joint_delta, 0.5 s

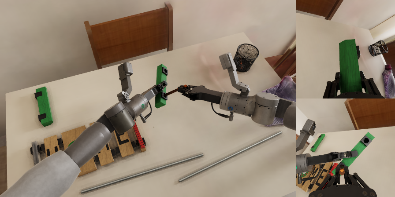R joints 71 80 -104 -105 104 -5 17, 488 -226 183, 71 64 -29, 45 -74 -50, 8. L joints -61 10 83 -67 -118 5 16, 567 -182 116, 56 -71 -43, -28 -65 71, 40. Camera 121 20 811, 50 -18 -85, -33 -94 0

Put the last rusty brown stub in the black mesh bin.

R509522505494501519513492 L500500500500500500500460
